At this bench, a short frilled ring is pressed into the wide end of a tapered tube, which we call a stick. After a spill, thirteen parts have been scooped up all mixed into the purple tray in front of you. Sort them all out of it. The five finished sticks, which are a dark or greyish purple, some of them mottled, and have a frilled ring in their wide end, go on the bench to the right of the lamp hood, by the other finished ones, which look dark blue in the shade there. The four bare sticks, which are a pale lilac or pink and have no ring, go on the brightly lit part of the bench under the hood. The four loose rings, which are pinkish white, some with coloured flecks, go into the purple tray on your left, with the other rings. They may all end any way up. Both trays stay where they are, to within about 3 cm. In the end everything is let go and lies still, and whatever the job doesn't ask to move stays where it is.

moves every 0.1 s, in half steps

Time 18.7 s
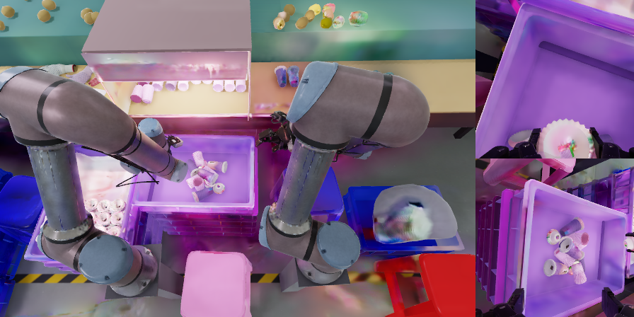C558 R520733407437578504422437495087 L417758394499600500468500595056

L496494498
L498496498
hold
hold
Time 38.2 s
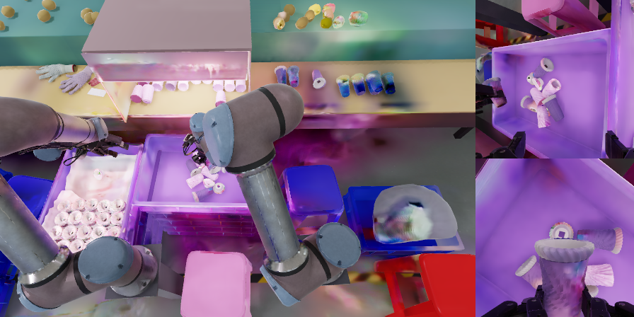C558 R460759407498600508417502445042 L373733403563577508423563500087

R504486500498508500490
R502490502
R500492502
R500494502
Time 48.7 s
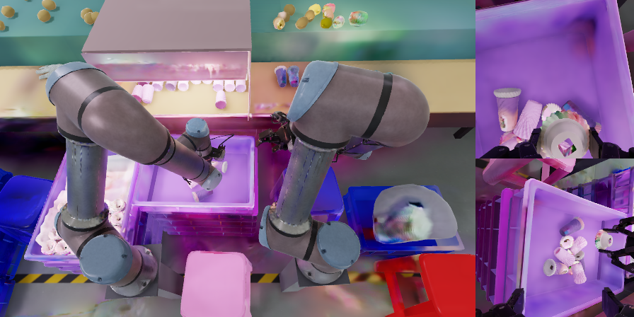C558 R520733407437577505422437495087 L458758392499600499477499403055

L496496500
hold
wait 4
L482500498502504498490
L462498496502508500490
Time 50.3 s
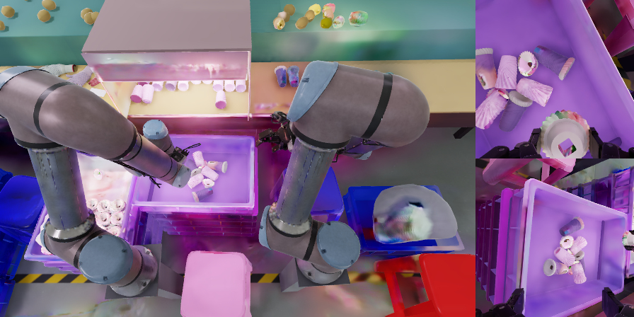C558 R520733407437577505422437495087 L419755392498600503449502414055

L269494516504546504490
L271498523504546504490
L276502531504542504490
L281508540504540504490
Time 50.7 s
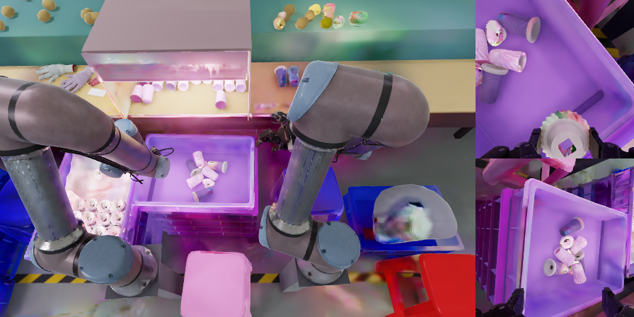C558 R520733407437577505422437495087 L391755394497600505434502425055

L309510540504532504490
L336512539502528504490
L366512536502522502490
L389512532502518502490
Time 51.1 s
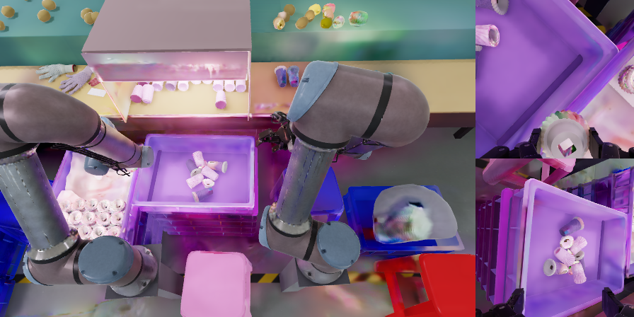C558 R520733407437577505422437495087 L372756399496600507426502433055

L384520537502518502490
L373528544502518502490
L357552551502520502490
L346574556502522504490
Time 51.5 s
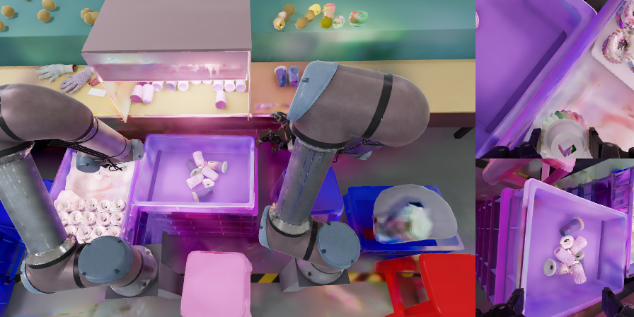C558 R520733407437577505422437495087 L356759404496600508420501440055

L357600551502520504490
L373622546502518502490
L404634535500514502490
L431640526500510502490
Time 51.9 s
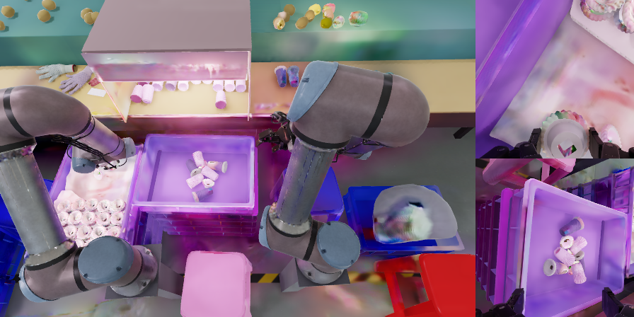C558 R520733407437577505422437495087 L341772410495599509416501446055

L456634516500508500490
L475626508
L487612505
L494598501
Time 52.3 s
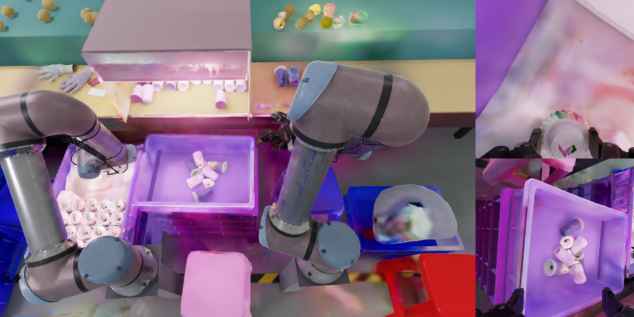C558 R520733407437577505422437495087 L337788411495599509414501448055

L498580502
L498566502
R478514494490508495483 L500546502
R459528490481514492483 L500530502
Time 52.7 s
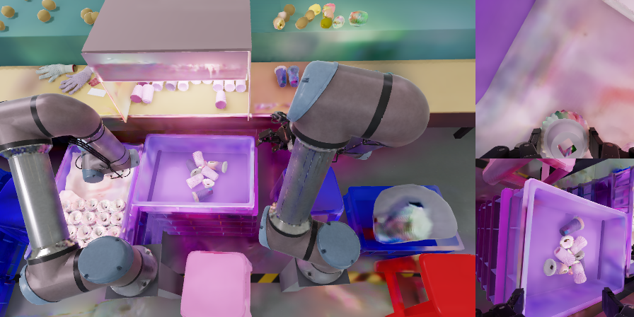C558 R520733407437578505422437496087 L336795411495599509414501449055

R418554480465526485483 L500516500500500500524
R384576471450538477490 L500508500500500500524
R353594464441548468500 L500490500500500500524
R331608460433558462500 L502472498500500500524
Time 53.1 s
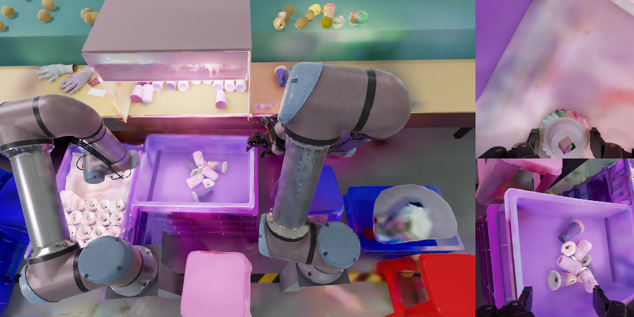C558 R507741404444583498418446519071 L336797411495599509414501449066

R317616455432564457500 L504440496500500500520
R310622452430568453500 L505410492500500500505
R306624452432570449500 L511374491
R304626449435572446500 L517344490
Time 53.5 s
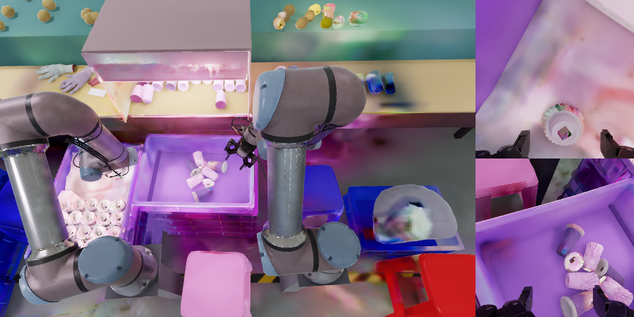C558 R485755399458590485420472553071 L337789411495599509414501449079

R308622452441570444500 L525326488
R312618450445568443500 L529314489
R339602457455558450500 L529336489
R363588463464550456500 L527360490
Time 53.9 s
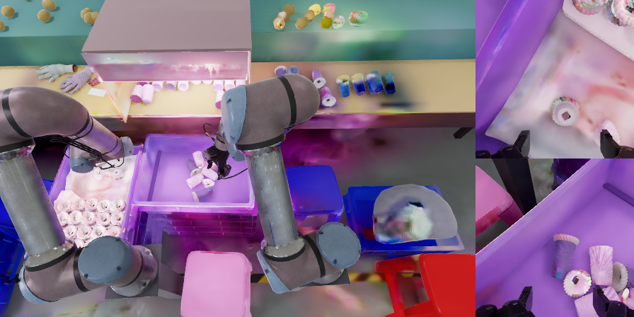C558 R465768394472592474434501575071 L339771410495599509414501449079

R406560473475534469500 L519404492
R441538482484522480500 L513438493
R467522489491512489500 L509464495
R485512493497506494500 L504480496
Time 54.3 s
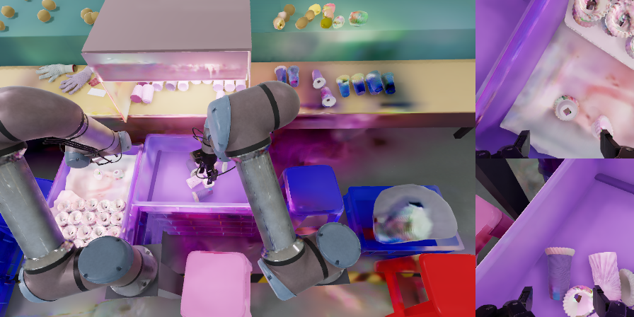C558 R454775391479592468446516583071 L341760409495599509414501449079

R492506495 L502488496
R496504498 L502492498
L502494498
L502496498
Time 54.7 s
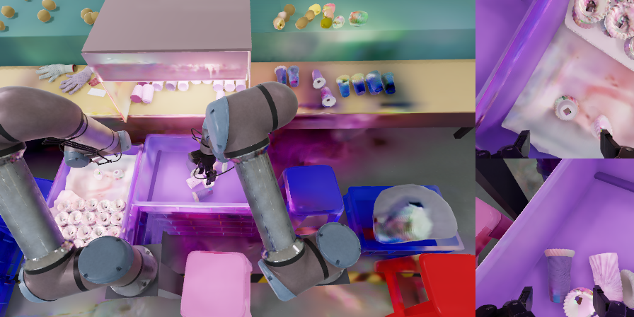C558 R454775391480593468447517583071 L342759409495599509414501449079

hold
hold
hold
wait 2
R497518494 L512490497501506492509
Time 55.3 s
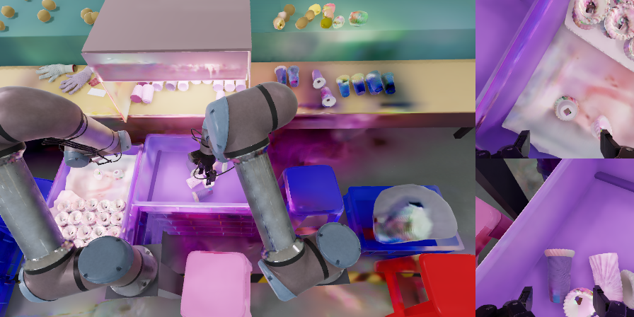C558 R453775391480593468447517583071 L342759409495599509414501449079

R491536487500502500500 L527478494500514484509
R486562479498504500500 L557454489501528464509
R481580470 L582432484503540448509
R483578470 L608410480510552433500
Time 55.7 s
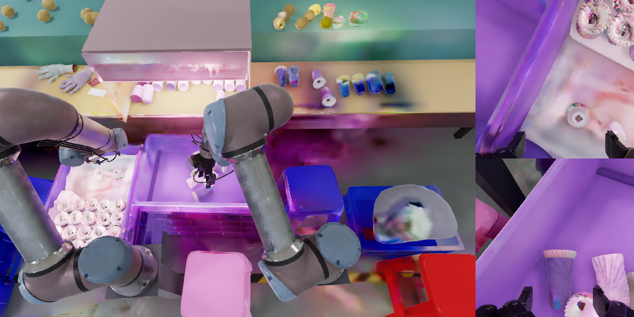C558 R452781389480593468448517584071 L348755407509599509410512457088

R482570474 L625392478515562421500
R482572474 L631386476522562418500
R482574474 L631384476526562418500
R482574474 L610398480527550428500
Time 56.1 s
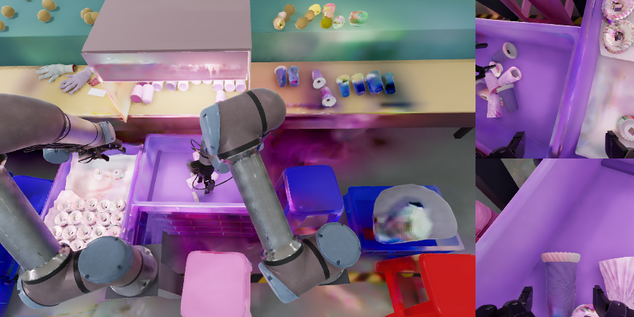C558 R451789386480592468448518584071 L361744404539592508411540479088

R482574474 L592412485526540440500
R484564478 L561438490520526460500
R486554481 L537460495512516475500
R489538487 L518476498507508487500
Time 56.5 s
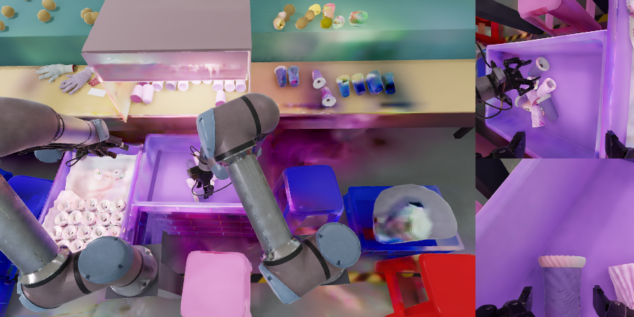C558 R449798383480592468448518584071 L372734402561579508421561498088

R493524491 L508488501505504492500
R496514496500502500460 L502492502
R498506498500502500460 L500496502
R498502498500502500460
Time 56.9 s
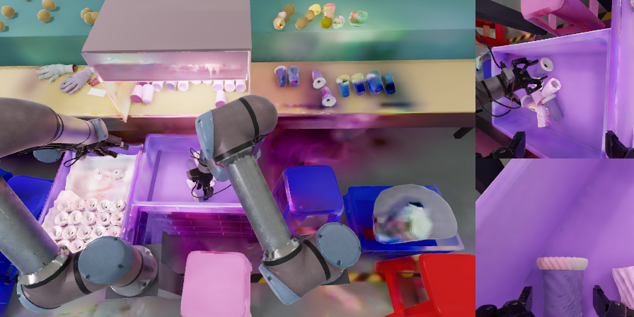C558 R448800382479592468449518584071 L373733402563577509422563500088

hold
R500488500500500500460
R502476502500500500460
R505452507500498500460
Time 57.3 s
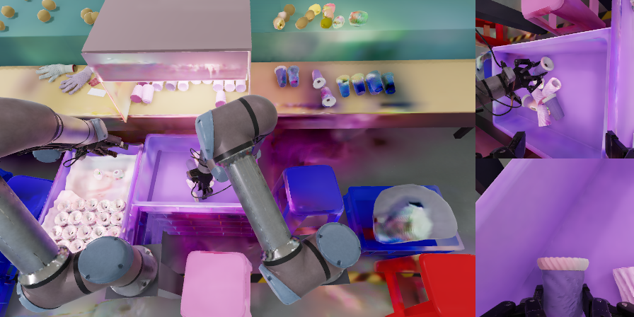C558 R448800382479592468449518584045 L373733403563577509423563500088

R509428513502498500460
R514400519504494500490
R522380522508488501490
R530352523518472500490
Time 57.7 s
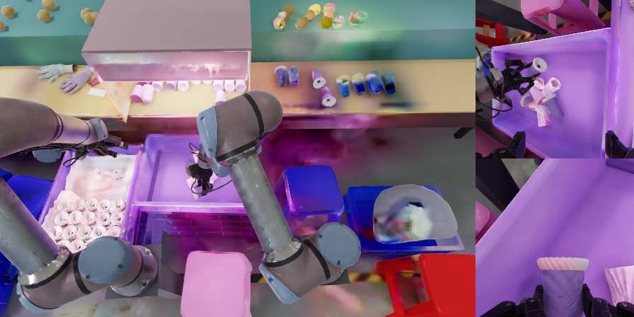C558 R449789384480593469447516583045 L373733403563577509422563500088

R538332522528458499490
R546326518539440496490
R551326513547426494490
R546352506543428492490
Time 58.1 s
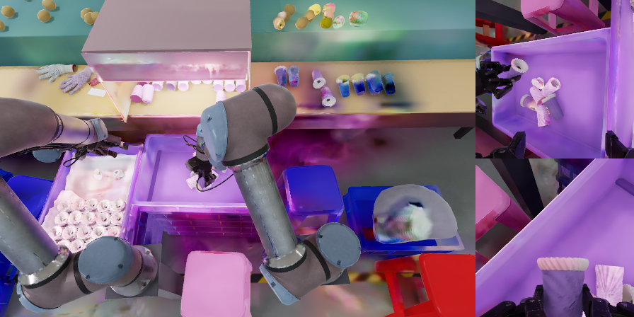C558 R454770386487597479430506571045 L373733403563577509422563500088

R540378504537434491490
R528418503527454492490
R518448502516470496490
R512470501508484497490
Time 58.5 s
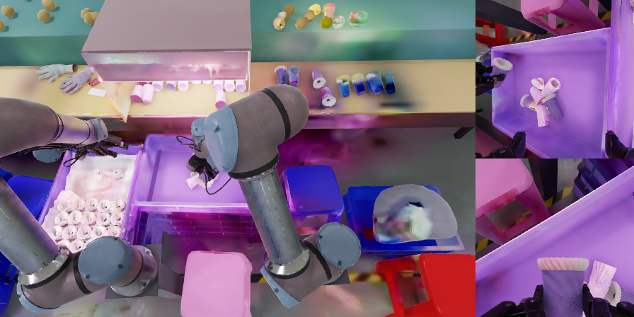C558 R458759386493599488417500556045 L373733403563577509422563500088

R506484501504492498490
R504490502
R502494500
R502494500
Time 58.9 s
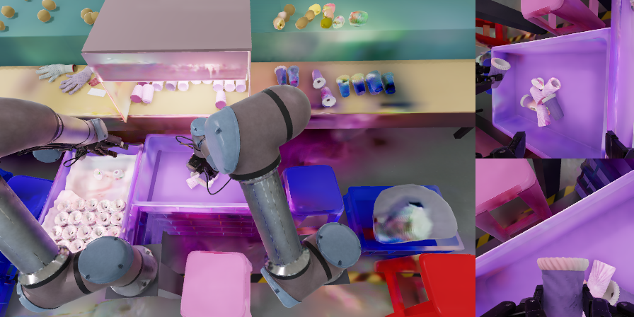C558 R458757387494599490415500553045 L373733403563577509422563500088

hold
hold
hold
hold
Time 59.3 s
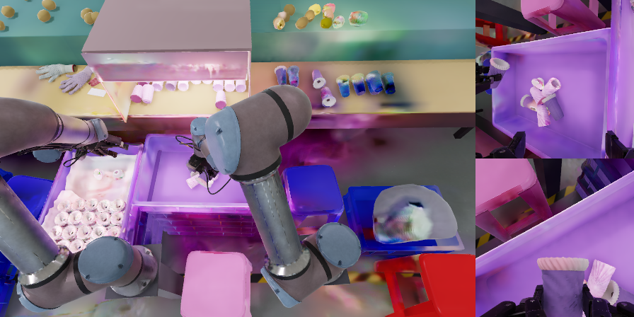C558 R458757386494599490415500553045 L373733402563577509422563500088

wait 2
R518492504500498500490
R534482505498496500490
R573460511496492500490
R605440516494486501490
R641420519492482501490
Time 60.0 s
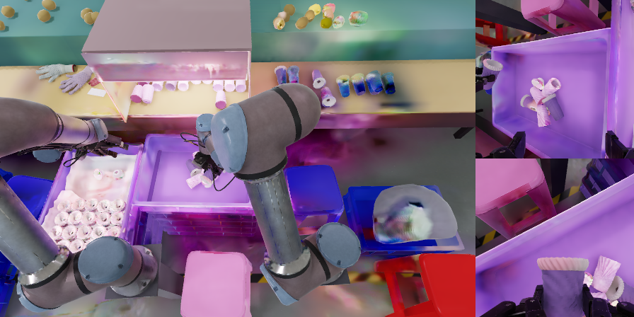C558 R466753388494599488413501550045 L373733402563577509422563500088

R667406522492480501490
R682398525490478501490
R692392528490476501490
R698392535488476501490
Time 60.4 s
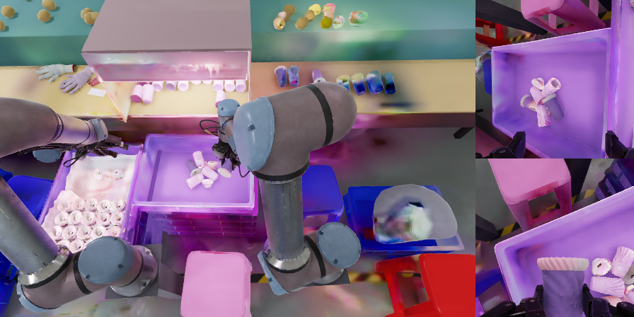C558 R486741391495599484409502542045 L373733402563577509422563500088

R699390539488476501490
R698392547488476501490
R698394553488476503490
R695396567490476503490
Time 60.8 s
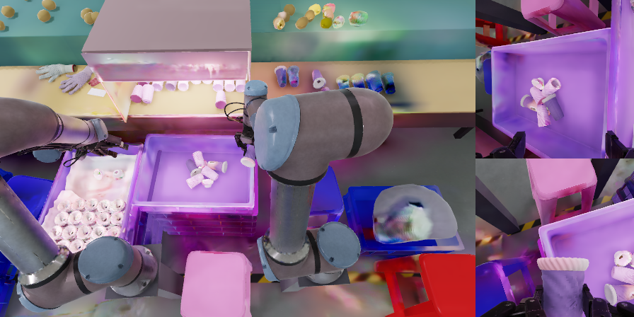C558 R507730395496598479406504534045 L373733402563577509422563500088

R694400577488474503490
R690406590488474503490
R687410602488474503490
R680418619488476503490
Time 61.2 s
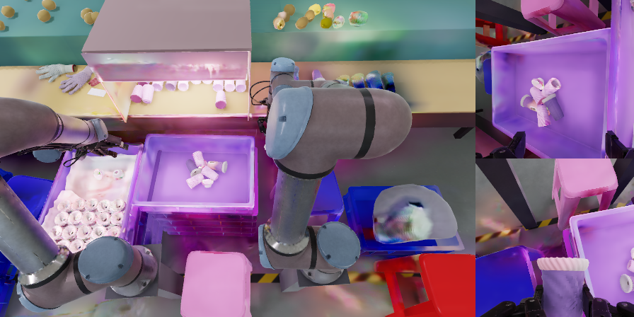C558 R532717407498596474403504522045 L373733402563577509422563500088

R672428633487476505490
R653442641489478505490
R637454646489480505490
R610468631492484503490
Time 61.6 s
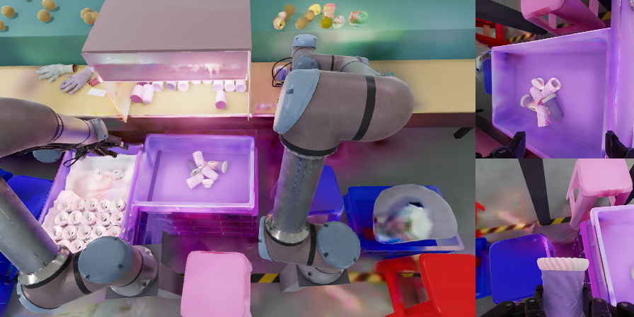C558 R551709423499595469401503513045 L373733402563577509422563500088

R585478617494486501490
R570486607494488501490
R560492604494490501490
R565496621494490503490
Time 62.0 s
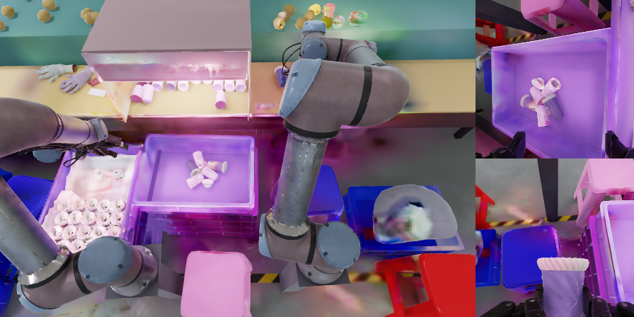C558 R560707437500594466400502508045 L373733402563577509422563500088

R571500639494488503490
R574508650494486503490
R578516656492486503490
R573530645492486503490
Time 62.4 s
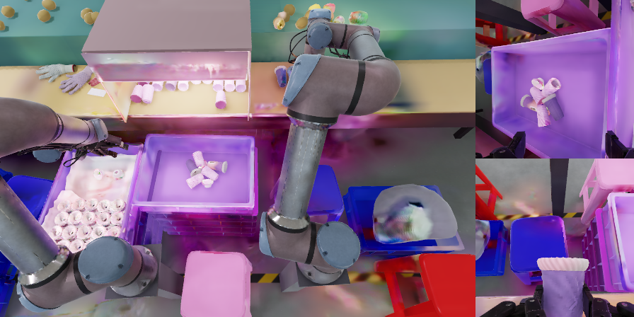C558 R569707454500593464400501503045 L373733402563577509422563500088

R568544635494488503490
R556560610494490501490
R544574587496492502490
R531580557 L522510504501498508484
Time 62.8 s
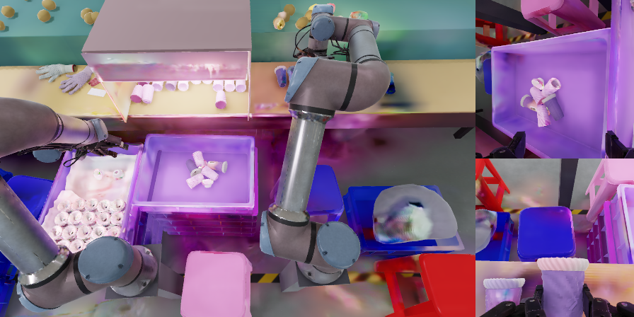C558 R576713468501592462400500498045 L373733403563577509422563500088

R519582534 L541522508504494516484
R512574519 L581544514511488531484
R507564511 L613560521516482542490
R505546507 L642576525523478552500
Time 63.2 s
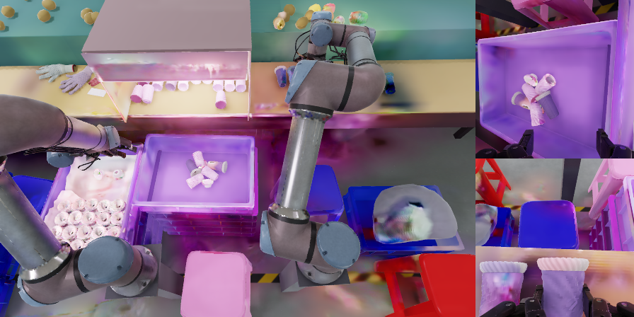C558 R577720471501592461400500497045 L379737404556582512417556499072

R502532502 L664586528529474559500
R502520500500500500524 L678590529532470563500
R502512500500500500524 L686594528536468566500
R502494504500500500524 L688594530538468564500
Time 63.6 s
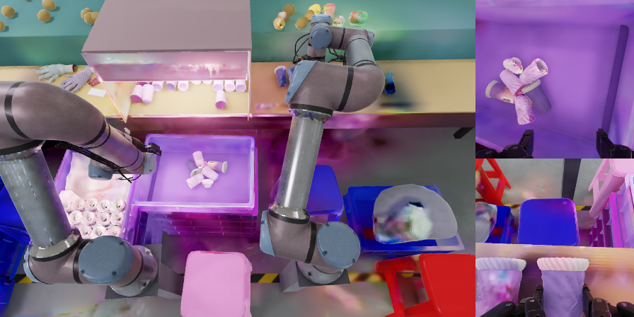C558 R577724472501592461400500497045 L399749408531592526406533495072

R501480510500500500524 L690592530540468564500
R500448520500500500519 L690592530542468562500
R497420530 L692592530544468562500
R483400514 L686590528545470560500
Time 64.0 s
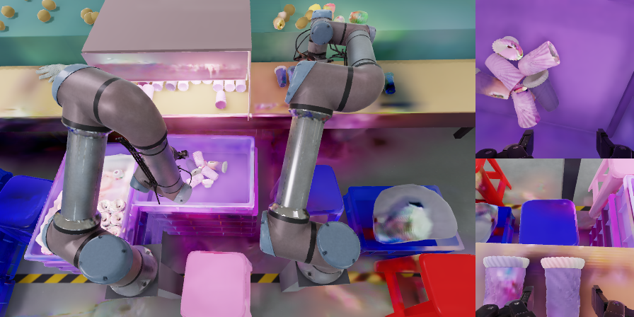C558 R578719474501592461400500497068 L424762412497590544402505483072

R468386497 L682586527545474558500
R458402474 L659572523541478550500
R454416457 L635562519534482543500
R463442462 L593542513525488529500
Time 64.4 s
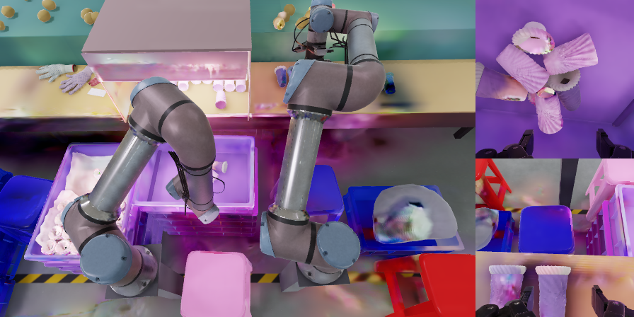C558 R573707472501592461400500497068 L443771415473578556405487472072

R475468469 L560526508516494518500
R486482483 L534514503509498509500
R493490493 L516508502504500504500
R494494497 L508506501
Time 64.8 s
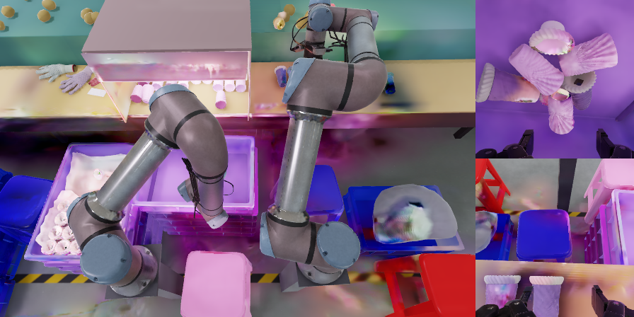C558 R571705469501592461400500497068 L449774416468573560406483470072

R496494500 L504504500
R498496500
hold
hold
